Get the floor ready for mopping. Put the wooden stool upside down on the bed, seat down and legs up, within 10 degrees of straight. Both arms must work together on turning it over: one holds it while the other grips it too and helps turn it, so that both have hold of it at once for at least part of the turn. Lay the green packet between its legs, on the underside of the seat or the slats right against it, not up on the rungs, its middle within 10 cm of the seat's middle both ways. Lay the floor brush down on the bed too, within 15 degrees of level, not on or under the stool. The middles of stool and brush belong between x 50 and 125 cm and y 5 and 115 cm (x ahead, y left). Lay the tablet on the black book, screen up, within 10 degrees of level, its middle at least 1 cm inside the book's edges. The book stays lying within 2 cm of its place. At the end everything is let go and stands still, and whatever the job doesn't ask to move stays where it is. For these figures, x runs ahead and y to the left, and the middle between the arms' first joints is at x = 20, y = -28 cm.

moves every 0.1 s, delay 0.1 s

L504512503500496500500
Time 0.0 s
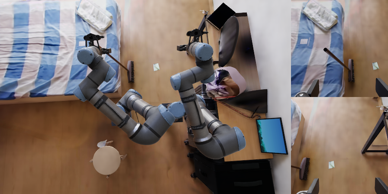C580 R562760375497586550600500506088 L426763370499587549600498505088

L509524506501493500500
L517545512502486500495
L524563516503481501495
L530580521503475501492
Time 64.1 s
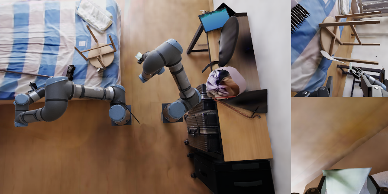C580 R483899412465588531434500425068 L323848340567540562529408527048

R389457472500486501490
R387462477500486501490
R386468482500487500490
R389480493500489500490
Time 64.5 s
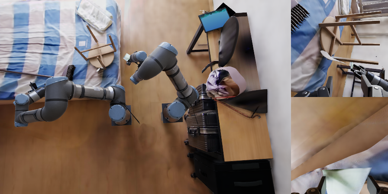C580 R453888405461588526445500417068 L323848340567540562529408527048

R394491502500491500490
R401505514500494500490
R408518522500496500490
R413528530
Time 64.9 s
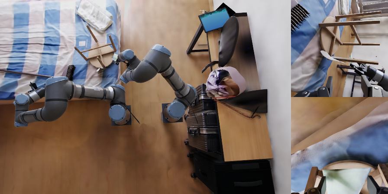C580 R431886405459588523451500413068 L323848340567540562529408527048

R417534535
R423537536
R428539536
R440536531
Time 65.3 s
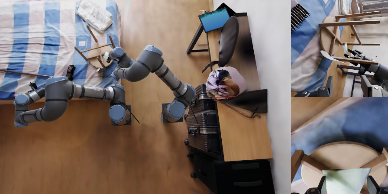C580 R409894414459588522452500412068 L323848340567540562529408527048

R450534527
R461530521
R468527517
R478520512
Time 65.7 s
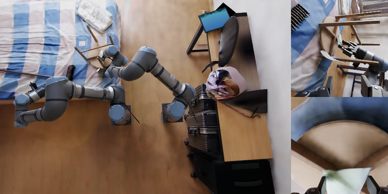C580 R398901420459588522452500412068 L323848340567540562529408527048

R486513507
R492508504
R496505502
R498503501
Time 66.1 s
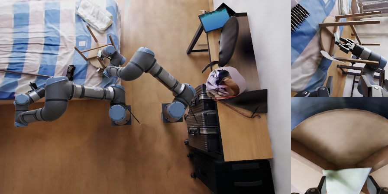C580 R394904422459588522452500412068 L323848340567540562529408527048

R499502500
hold
hold
hold
R500501500500500500520
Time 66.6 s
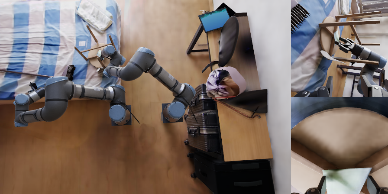C580 R394904422459588522452500412068 L323848340567540562529408527048

R500501500500500500520
R500500500500500500520
R500500500500500500520
R508492495500500500517
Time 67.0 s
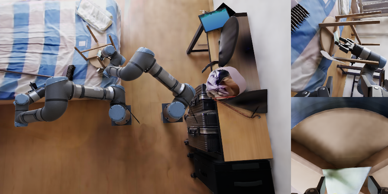C580 R394905422459588522452500412078 L323848340567540562529408527048

R516485491
R531475483
R542466477
R557460469
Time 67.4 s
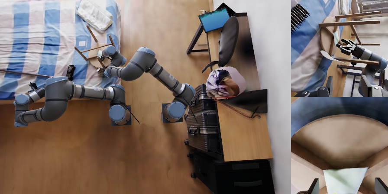C580 R397902420459588522452500412087 L323848340567540562529408527048

R568457463
R576455458
R581454456
R577457458
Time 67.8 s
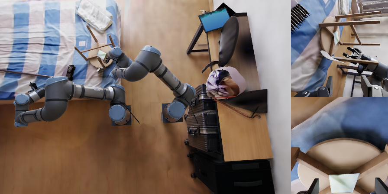C580 R412892412459588522452500412087 L323848340567540562529408527048

R572460461
R558468468
R546475475
R531483483
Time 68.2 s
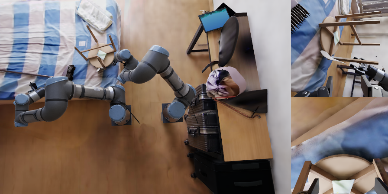C580 R430882402459588522452500412087 L323848340567540562529408527048

R519489490
R511493494
R505496497
R503497499
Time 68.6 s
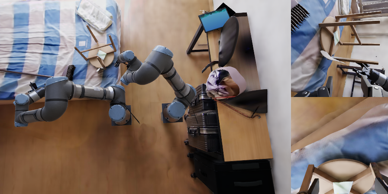C580 R435880400459588522452500412087 L323848340567540562529408527048

R501498500
hold
hold
hold
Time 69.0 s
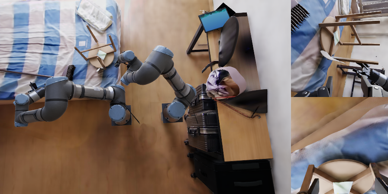C580 R435880399459588522452500412087 L323848340567540562529408527048

hold
hold
hold
hold
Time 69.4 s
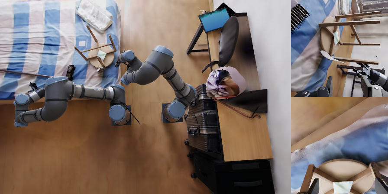C580 R435880400459588522452500412087 L323848340567540562529408527048

hold
hold
hold
hold
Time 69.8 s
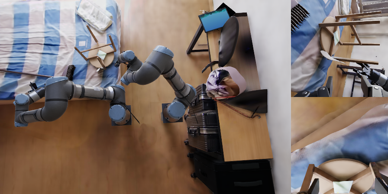C580 R435880400459588522452500412087 L323848340567540562529408527048

done
